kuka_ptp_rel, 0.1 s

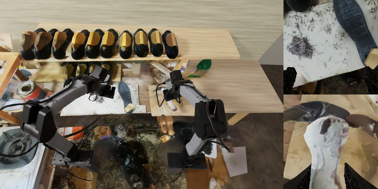R joints 12 96 65 -37 -5 -7, 366 -221 89, 33 15 -93, 33 -94 -3, 42. L joints -26 91 72 -47 -5 -16, 341 161 148, 39 -10 -92, -18 -98 3, 94. Camera -159 -49 917, 54 0 -84, 2 -100 2

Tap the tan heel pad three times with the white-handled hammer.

R: PTP_REL {A1 0.03, A2 0.50, A3 -0.10, A4 0.50, A5 1.02, A6 -0.36}
R: GRIP(0.0)
L: PTP_REL {A1 0.05, A2 -0.11, A3 -0.15, A4 0.18, A5 0.14, A6 0.02}
L: GRIP(94.0)
